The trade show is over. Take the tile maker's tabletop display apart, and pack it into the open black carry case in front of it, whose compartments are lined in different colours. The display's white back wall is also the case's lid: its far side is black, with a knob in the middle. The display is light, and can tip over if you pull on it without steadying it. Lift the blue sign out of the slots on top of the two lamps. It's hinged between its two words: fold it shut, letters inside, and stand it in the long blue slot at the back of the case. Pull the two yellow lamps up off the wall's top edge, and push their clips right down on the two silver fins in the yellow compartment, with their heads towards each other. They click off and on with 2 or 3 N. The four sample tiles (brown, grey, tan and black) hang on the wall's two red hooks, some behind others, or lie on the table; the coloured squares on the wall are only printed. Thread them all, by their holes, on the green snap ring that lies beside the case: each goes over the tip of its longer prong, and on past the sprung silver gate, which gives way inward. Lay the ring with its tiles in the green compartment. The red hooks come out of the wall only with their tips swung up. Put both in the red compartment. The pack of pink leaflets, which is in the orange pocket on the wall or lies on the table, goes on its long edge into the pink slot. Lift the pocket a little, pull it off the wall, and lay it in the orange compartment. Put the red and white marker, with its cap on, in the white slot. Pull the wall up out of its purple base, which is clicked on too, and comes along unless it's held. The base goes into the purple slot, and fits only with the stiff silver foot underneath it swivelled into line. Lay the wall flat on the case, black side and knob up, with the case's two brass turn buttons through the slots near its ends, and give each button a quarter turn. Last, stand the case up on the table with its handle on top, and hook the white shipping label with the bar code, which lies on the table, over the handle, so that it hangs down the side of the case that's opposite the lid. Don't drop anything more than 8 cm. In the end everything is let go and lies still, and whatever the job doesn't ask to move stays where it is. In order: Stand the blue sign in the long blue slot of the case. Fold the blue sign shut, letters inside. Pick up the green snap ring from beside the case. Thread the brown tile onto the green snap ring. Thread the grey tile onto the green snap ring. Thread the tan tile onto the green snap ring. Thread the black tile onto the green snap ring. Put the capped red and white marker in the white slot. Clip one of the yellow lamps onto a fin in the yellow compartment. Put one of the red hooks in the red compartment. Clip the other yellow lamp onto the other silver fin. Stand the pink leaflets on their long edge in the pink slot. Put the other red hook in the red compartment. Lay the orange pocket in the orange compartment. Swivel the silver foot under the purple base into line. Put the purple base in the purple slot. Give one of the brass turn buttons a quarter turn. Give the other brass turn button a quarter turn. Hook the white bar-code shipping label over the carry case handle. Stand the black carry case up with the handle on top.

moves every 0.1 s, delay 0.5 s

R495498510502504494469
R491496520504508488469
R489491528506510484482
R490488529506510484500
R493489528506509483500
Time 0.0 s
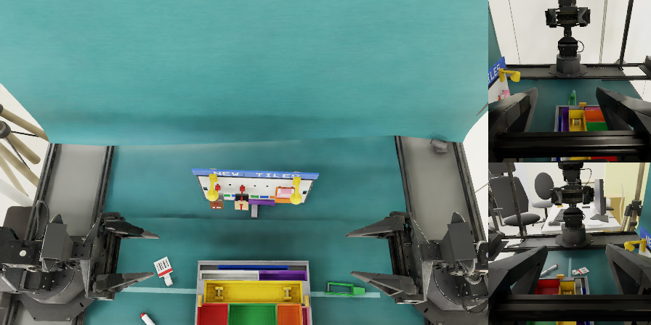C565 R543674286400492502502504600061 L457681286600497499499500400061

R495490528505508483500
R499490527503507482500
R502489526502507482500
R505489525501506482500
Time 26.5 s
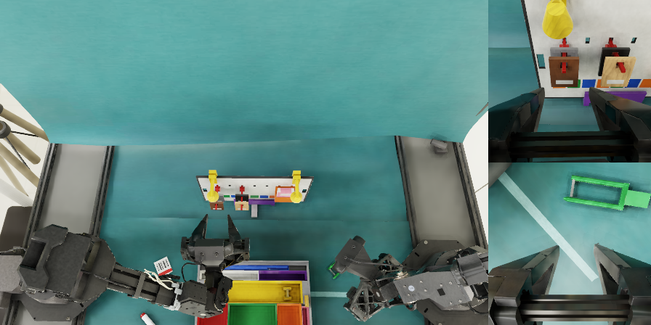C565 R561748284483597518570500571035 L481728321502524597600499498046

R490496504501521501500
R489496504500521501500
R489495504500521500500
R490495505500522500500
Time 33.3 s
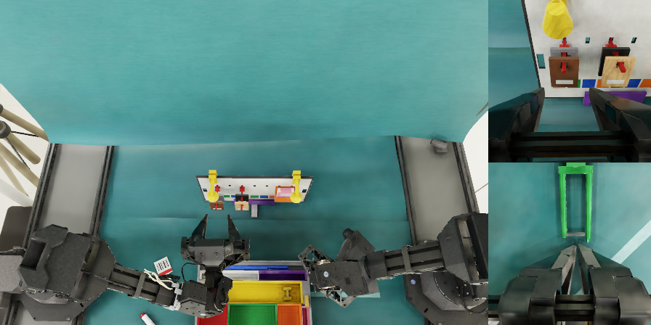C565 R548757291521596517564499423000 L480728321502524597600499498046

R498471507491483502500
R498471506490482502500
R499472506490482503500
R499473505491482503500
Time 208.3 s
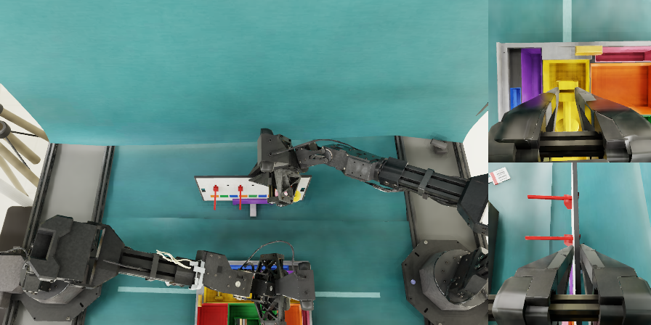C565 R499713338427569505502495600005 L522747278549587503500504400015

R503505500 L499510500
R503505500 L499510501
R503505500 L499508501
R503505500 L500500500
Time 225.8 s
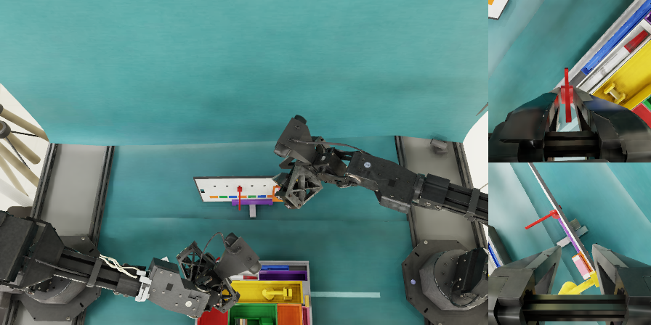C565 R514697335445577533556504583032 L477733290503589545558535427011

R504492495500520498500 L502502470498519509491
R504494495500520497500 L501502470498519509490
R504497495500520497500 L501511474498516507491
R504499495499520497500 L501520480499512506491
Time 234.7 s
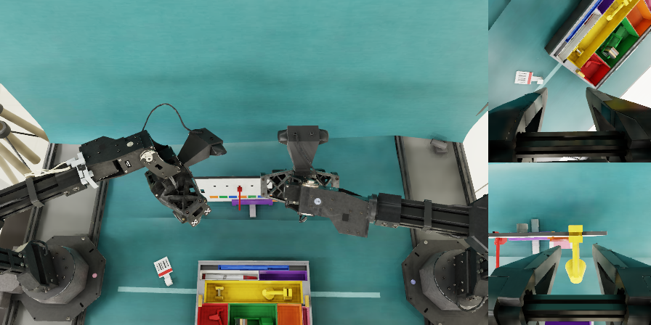C565 R523701334501584554600500499032 L471696312526592472567462437040

L525497534485486491500
L525497535485486491500
L525497535484486491500
L525505532486487491500
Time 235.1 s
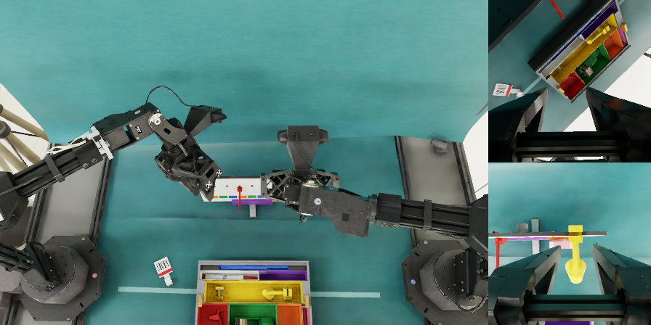C565 R523701334501584554600500499032 L478697324539584461573446458040

L525514528488489492500
L522523518493493494500
L519528509497497495500
L517531502499500496500
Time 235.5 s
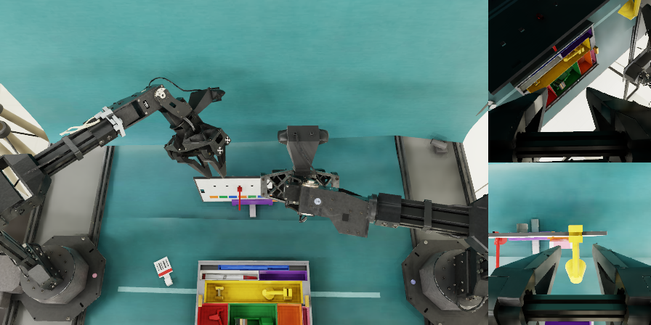C565 R523701334501584554600500499032 L484698336552572455574435482040

L516535499499500497500
L515532497
L515527496
L513522495
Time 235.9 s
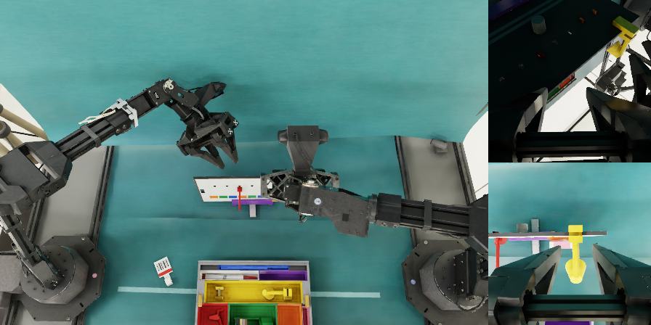C565 R523701334501584554600500499032 L490707344561565454572431497040

L510512495500502497500
L509509495
L509508496
L509509496
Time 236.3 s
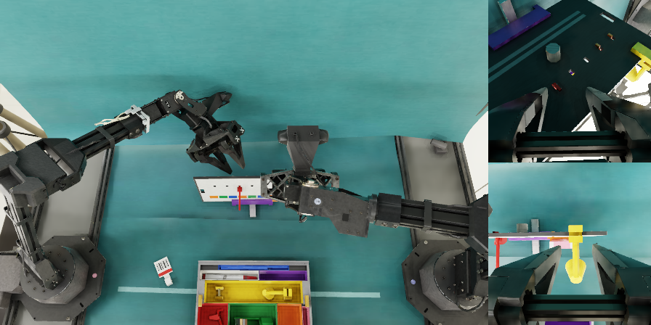C565 R523701334501584554600500499032 L493719346561564454572430498040

L508507495
L508506495
L508504495
L508505495
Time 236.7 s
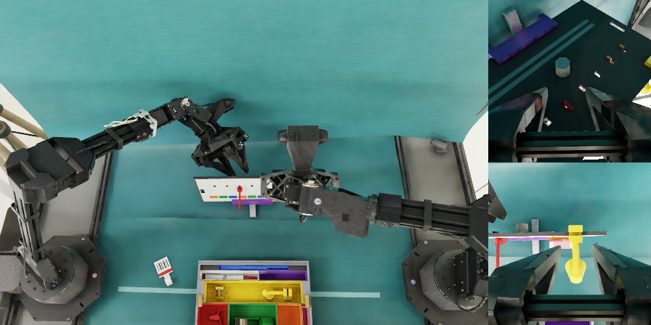C565 R523701334501584554600500499032 L495725346561564454571430497040

L508504495
L507501495
L507499495
L506497495
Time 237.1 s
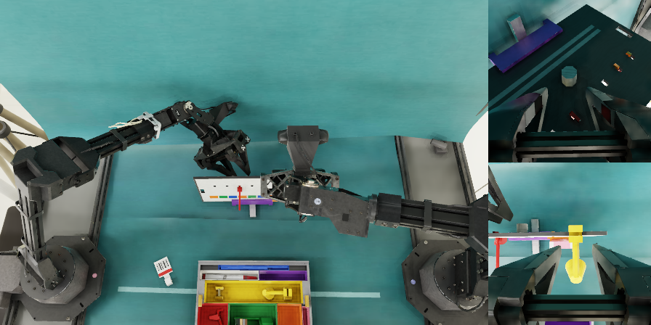C565 R523701334501584554600500499032 L496728346561564454571430497040

L506497495
L506497495
L506496495
L505497496
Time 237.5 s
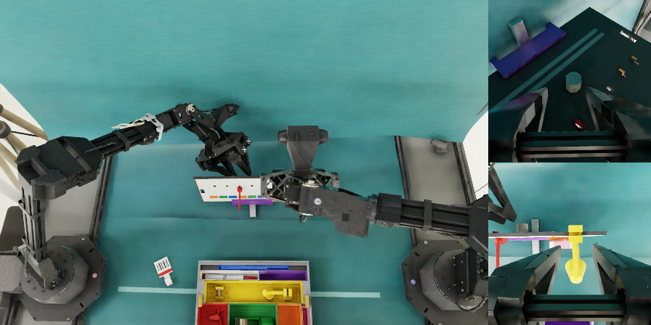C565 R523701334501584554600500499032 L496730346561564454571430498040

L503498498
L502498500
hold
hold
hold
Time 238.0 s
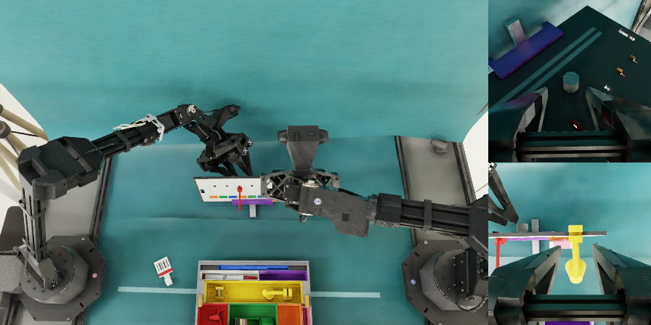C565 R523701334501584554600500499032 L497730345562563453570429497040

hold
L504503498500499500494
L508506495500499500494
L509508493
L508508492
L506507494
L504504496
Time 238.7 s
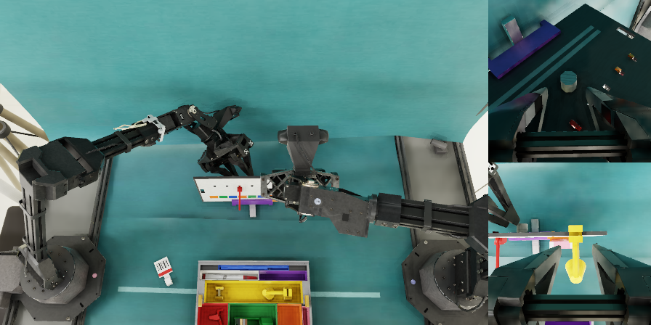C565 R523701334501584554600500499032 L498730345562563454570429497038

L504503498
L503503497
L503502498
L502501498
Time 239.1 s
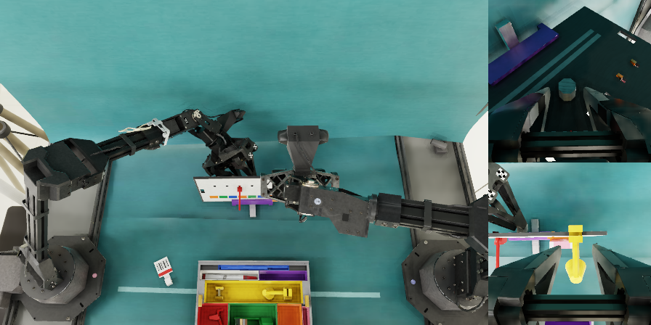C565 R523701334501584554600500499032 L501732343563563454570429498034

L502500499
hold
hold
hold
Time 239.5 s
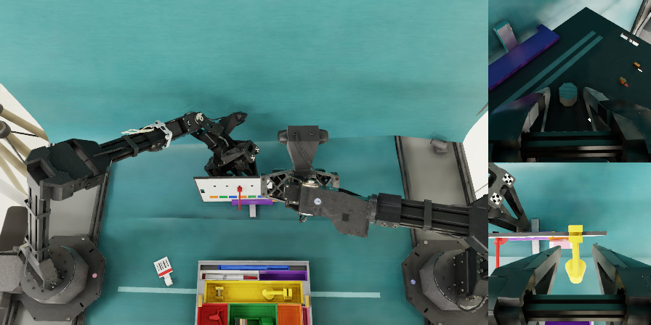C565 R523701334501584554600500499032 L502733342563563454570429498034

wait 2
L500500500500500501466
L500500500500500501466
L500500499499500501480
L499500500499500500484
L500500500499500500484
L500500500499499500484
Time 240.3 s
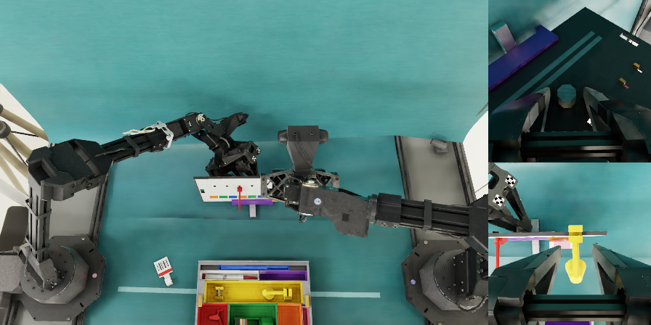C565 R523701334501584554600500499032 L502733342563563454570429497021

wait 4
L499503500
L500505499
L499504500
L498505499
L499504499
L499504499
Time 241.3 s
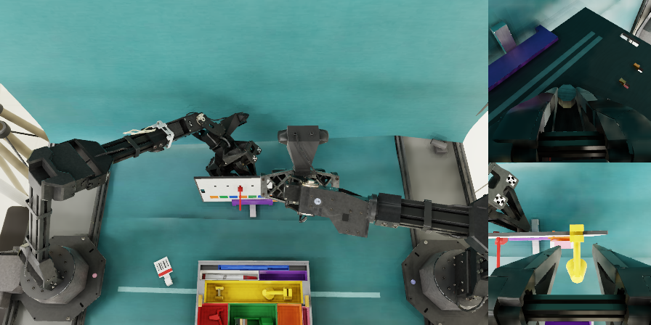C565 R523701334501584554600500499032 L502733342563563454570429498017

L499504500
L498504499
L498504500
L499503499
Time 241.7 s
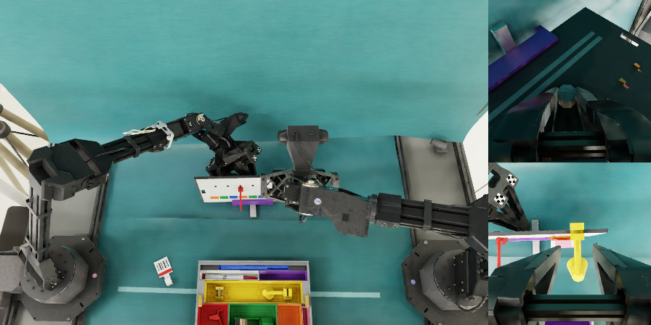C565 R523701334501584554600500499032 L503733342563562454570428499017

R500506505500499500493 L499503499
R501512509500499500493 L499504499
R501516512 L499503499
R502517513 L499503499
R502512511 L499503499
R501508508 L499503499
R501504505 L499503499
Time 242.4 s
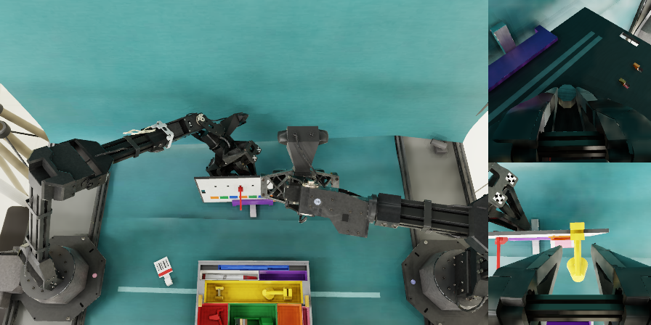C565 R523703334500584554600500500026 L503733342563562454570428499017

R501503503 L499503499
R501501503 L498503500
R500501502 L499503499
R500501502 L499503499
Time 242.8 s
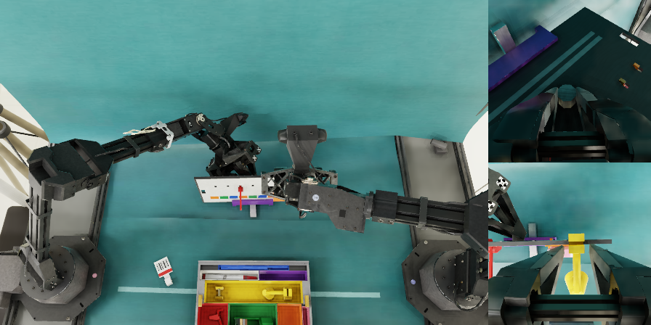C565 R524707337500584554600500500025 L503733342563562454570428499017

R500501502 L499503499
R501500502 L499503499
L499503499
R500500501500500499481 L499503499
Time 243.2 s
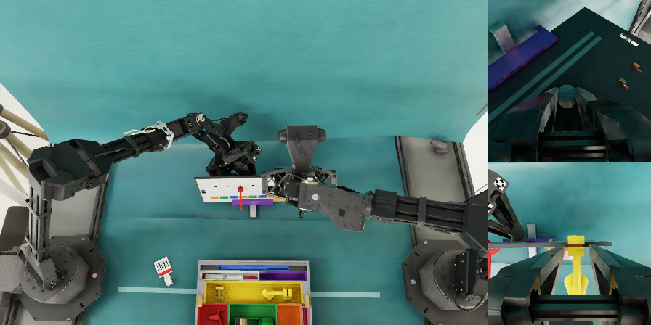C565 R524708338500584554600500500025 L503733342563562454570428499017

R500500500500499499481 L499503499
R500500500500499500491 L499503499
R500499500500500500492 L499503499
R500499500500500500492 L499503499
L499503499
L499503499
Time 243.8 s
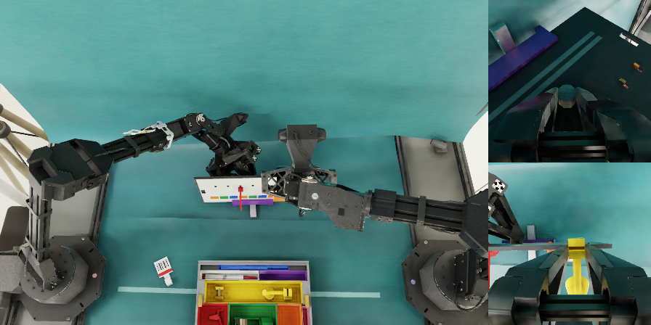C565 R524708338500584554600499500015 L503733342563562454570428499017

L499503499
L499503499
L499503499
R500493500 L499503499
R500487500 L499503499
R500480500 L499503499
R498476500 L499503499
R498474489 L499503499
R499473477 L499503499
R493479465500494503490 L499503499
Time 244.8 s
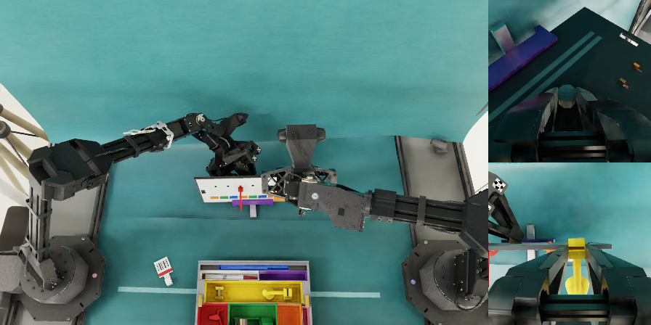C565 R524708338501585553600498501015 L503733342563562454569428499017

R485487456500488503490 L499503499
R487493468500490503490 L499503499
R485501475499487502490 L499503499
R483509477499483501490 L499503499
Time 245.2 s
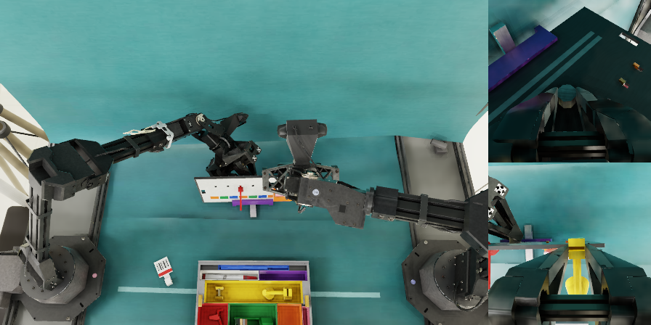C565 R525702337504585553600496500015 L503733342563562454569428499017

R479513474499479501490 L498503500
R477514470499477501490 L499503499
R477515470499477501490 L499503499501501501520
R477516471499478500490 L499503499501501501520
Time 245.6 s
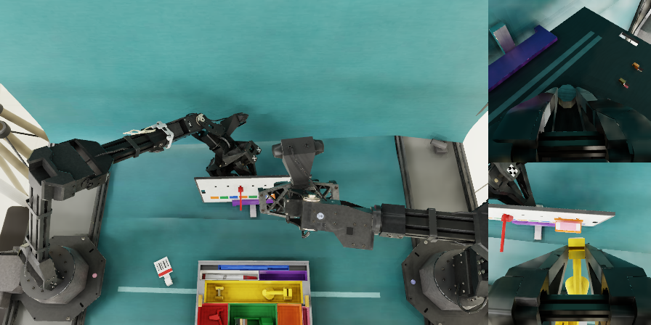C565 R521700326496585553599498512015 L503733342563562454569428499017

R477517471498478500490 L499503500500500501516
R477519470498478500490 L501497500
R476519470498478500490 L495488505499499500500
R476519470498478500490 L489481509498499500500
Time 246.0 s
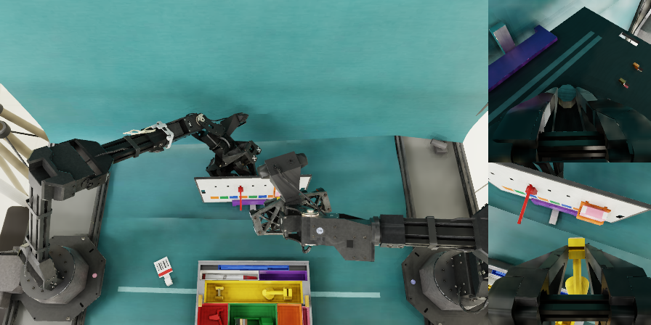C565 R513705318482585549593498537015 L503734342563562454570428499019

R477518471499478500490 L485468510
R478518471498479500490 L484455512499497499500
R485513477499485500490 L488461510
R486512478498487500490 L491460506
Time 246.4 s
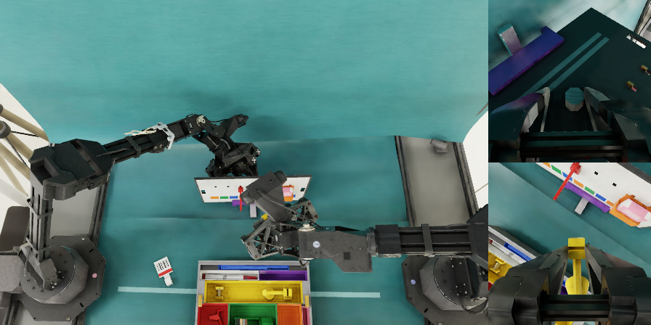C565 R506711310470586542580498560015 L502735341562563453571430498035

R485513477498485500490 L490456504
R485511479498486500490 L492458503
R484510477498485501490 L491454506503499497500
R481510475498484501490 L490452506502499498500
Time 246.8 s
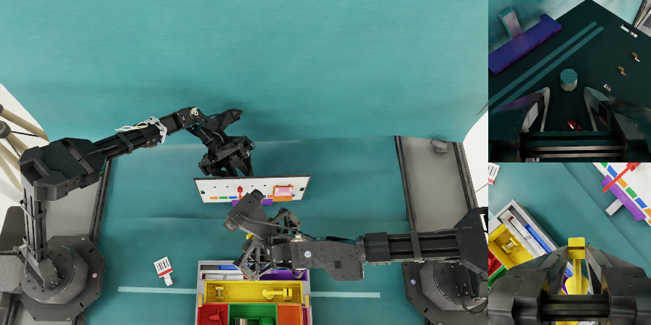C565 R498716302462586533563498578015 L497727343561563452572431501036

R483508477498486502490 L491456506502499498500
R481506476498486502490 L491455505502499497500
R479506475498484502490 L490452504502499498500
R481505477498486502490 L491456505502499498500
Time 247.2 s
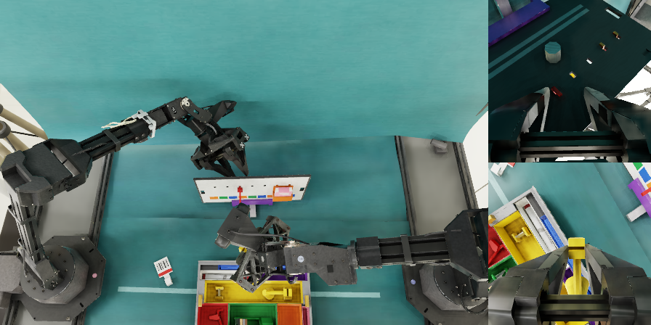C565 R495721297459588525549498587015 L494717342561563451572431502036

R479506475497485502490 L494469505503499497500
R476508472497482502490 L497481505503499498500
R478514473497483502490 L499487505502499498500
R482515476497487503490 L499488505502498498500
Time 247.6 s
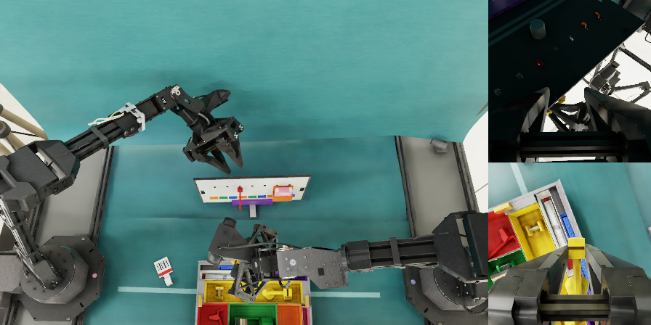C565 R490726291456588517532498595015 L491705342561563451573431502036

R485514480497491503490 L499488505502498498500
R488506485498494503490 L499488505502498498500
R491504489498497503490 L499491504
R493503491498499503490 L500494503
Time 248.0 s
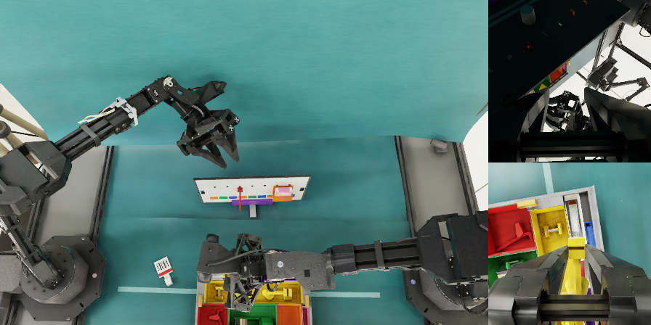C565 R484732285455589506511499599015 L490700342561563451572431501036

R494505492498500502490 L500497502
R496505492
R497504492
R497504492
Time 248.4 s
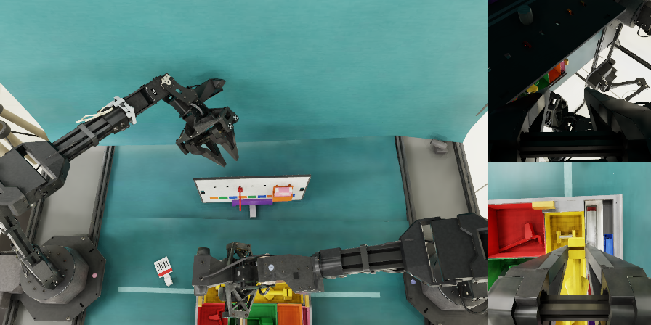C565 R481737282454589501503500600015 L489698343562563453572430501036

R498505492
R499505492
R500503492
R500501492
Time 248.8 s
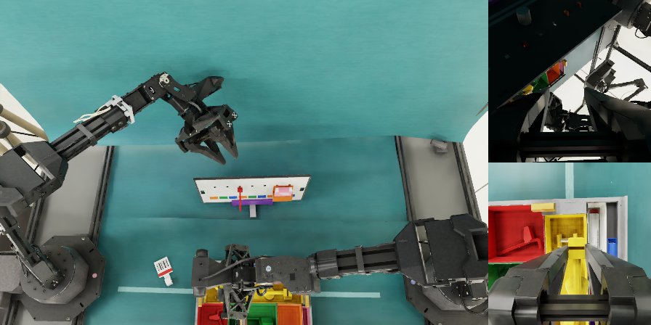C565 R480740282454589501503500600015 L489698343562563453571430501036

R500499492
R500498492
R499498492
R500498492
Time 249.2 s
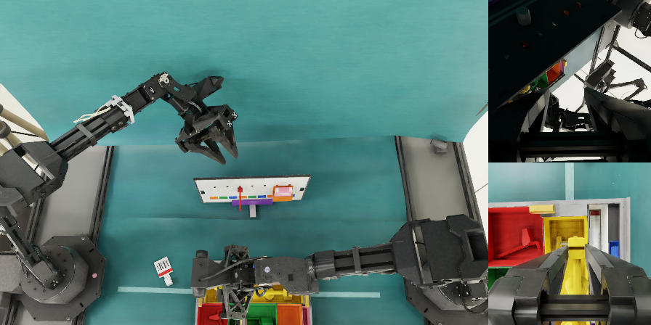C565 R480742282453588501503500600015 L490698343562563453571430501036

R500498494
R500498496
R500498499
R500498500
R500497500
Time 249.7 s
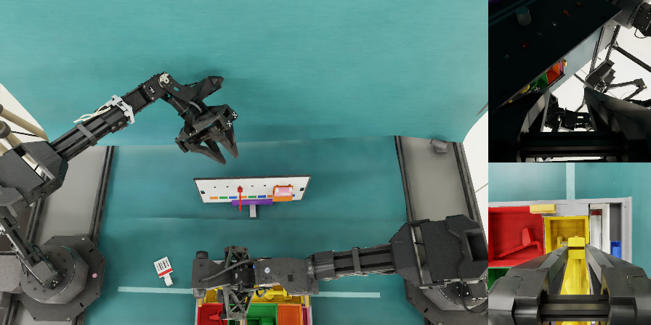C565 R480743281453588501503501600015 L490698343562563453571430501036

R499497500
R499498500
R499498500
R499498500
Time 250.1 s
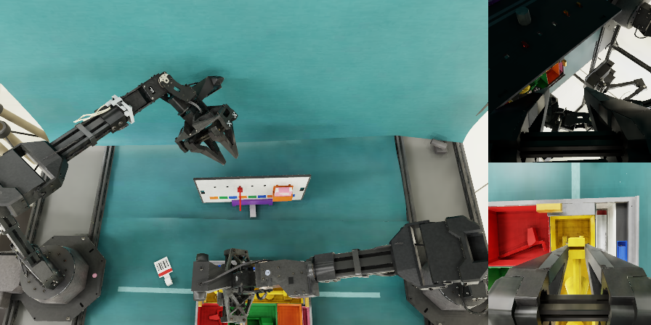C565 R480743280453588500503502600015 L489697343562563453571430501036

R499498500
R499498500
R499498500
R499498500
hold
R499498500
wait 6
R500501499
R500503499
R500504498
R500506497
R500506498
R501507498
R501507499
R501507500
R501507500
R502507500
R502507500
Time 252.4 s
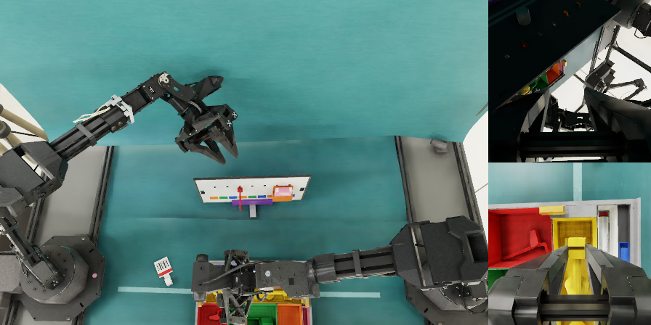C565 R479742279452588500503502600015 L489697343563563453571430501036

R502506500
R502507500
R502505500
R501503500
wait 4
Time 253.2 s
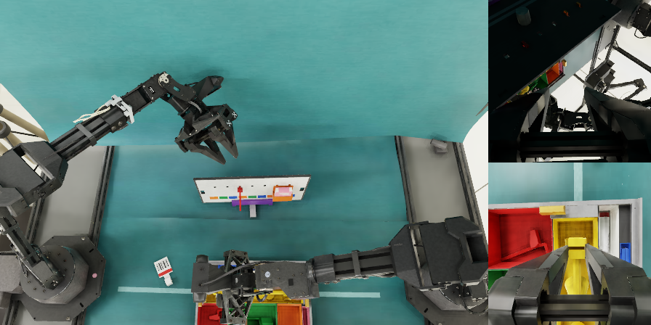C565 R480744279452588500503502600015 L489697343563563453571430501036

hold
hold
hold
hold
hold
R501501500
R501502500
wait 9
R500501500
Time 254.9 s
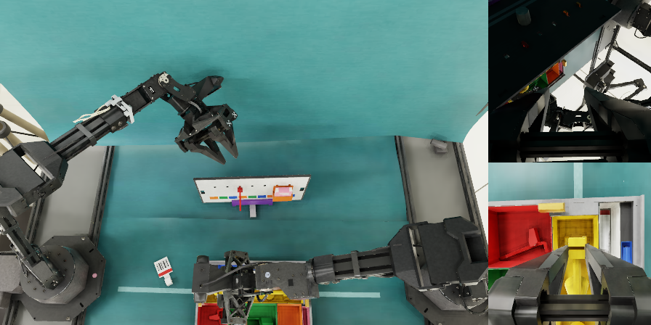C565 R480744279452588500503502600015 L489697343563563453571430501036

R500502501
R501504500
R501504500
R500504500
R500503500
R500504500
R500504500
R500506500
R500507500
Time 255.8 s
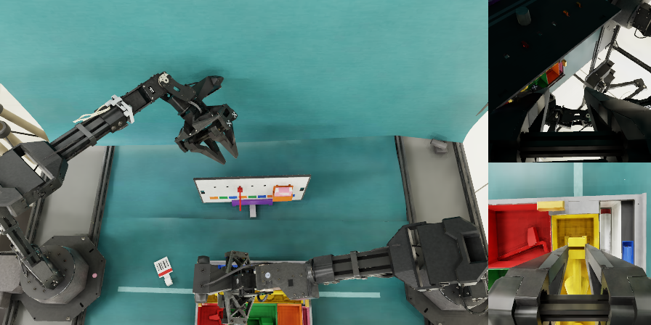C565 R480746279452588500503502600015 L489697343563563453571430501036

R501508500
R501509500
R501510500
R501510500
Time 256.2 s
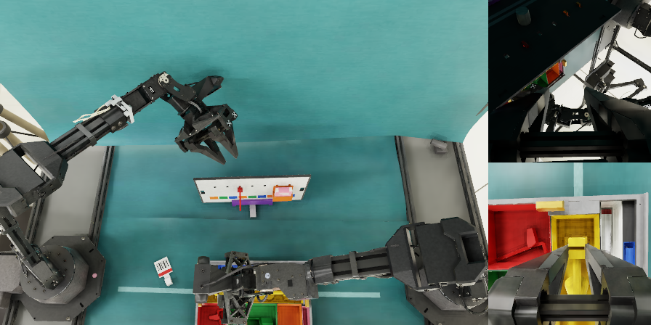C565 R480747279452588500503502600015 L489697343563563453571430501036

R501510501
R501510500
R501506500
R500500500
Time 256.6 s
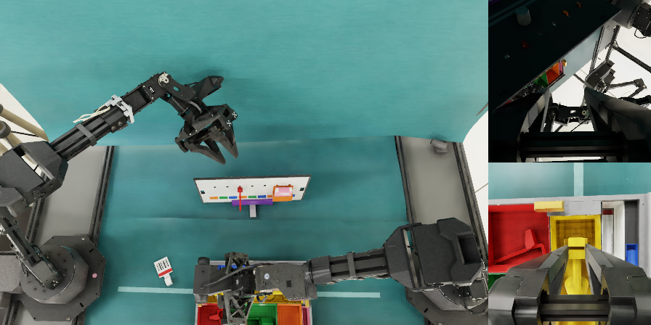C565 R479749279452588500503502600015 L489697343563563453571430501036

hold
hold
hold
R500500500500500500514 L505498497507497502521
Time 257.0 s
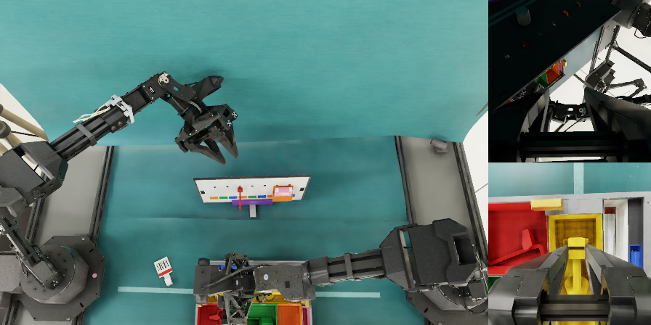C565 R479751279452588500503502600015 L489697343563563453571430501036

R500500500500500500511 L510498493514494505521
R500500500500500500507 L514497488519493507512
L517497484521494507500
R500485501 L516497485522494507500
R500470501 L515497488522493507500
R502457501 L514498489522492508500
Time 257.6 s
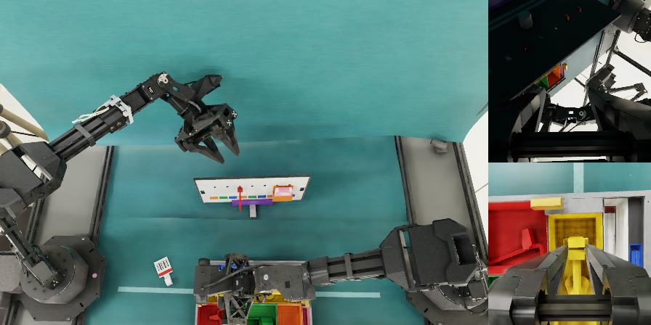C565 R480751279452588500503501600022 L490697344563567461573432500055

R500445500500500504500 L514499489522493508500
R512450500500500505500 L513499491520494506500
R524459500500500505500 L512498493518496505500
R534468499500499504500 L511496496517496504500
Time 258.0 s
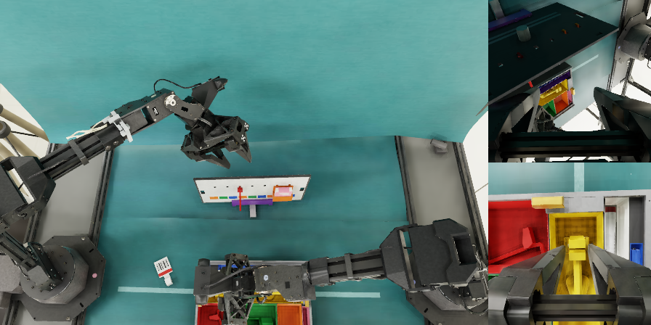C565 R481750279455589500503501600024 L496696339559579485579440491056

R525478499500499504500 L509495498512498502500
R525481499500499504500 L510496497512498502500
R531481499500500503500 L510499498513496503500
R537478499500500503500 L512500496515496504500
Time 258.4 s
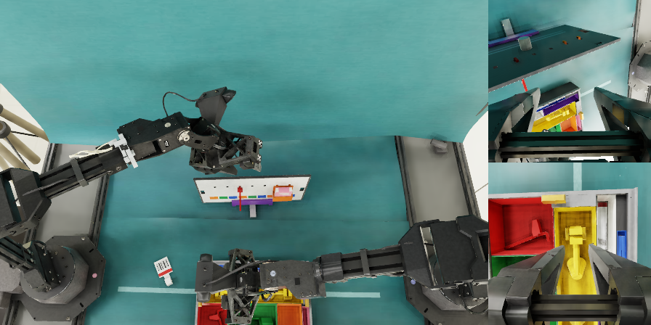C565 R485737279453588500503501600024 L500696335551586507586450487056

R527483499 L511502495512498503500
R527484499501499503500 L511506496512498504500
R532485500501499503500 L511507497513497505500
R538482499500499503500 L512508496515496506500
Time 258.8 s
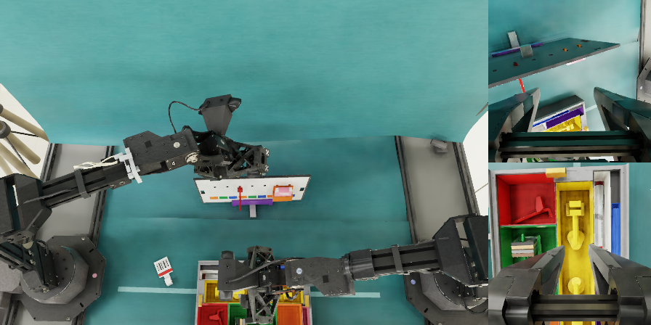C565 R496731279452587500503502600024 L501695334547586521588455486056

R527487499 L511506495511498504500
R527487499 L511507495512498504500
R533488499500500502500 L511508497513497505500
R538484499 L512510496515496506500
